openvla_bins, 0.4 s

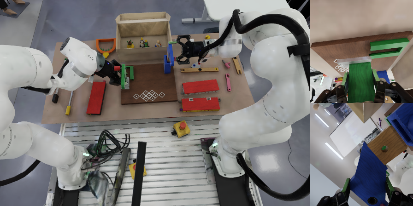R 74 -261 922, -100 7 -1, 6 89 44, 75. L -163 -134 1004, 61 30 74, -6 -91 42, 53. Camera 939, -1 -43 -90

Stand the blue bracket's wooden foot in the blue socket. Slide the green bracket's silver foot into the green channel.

128 128 129 128 128 128 108 129 133 137 128 135 124 38
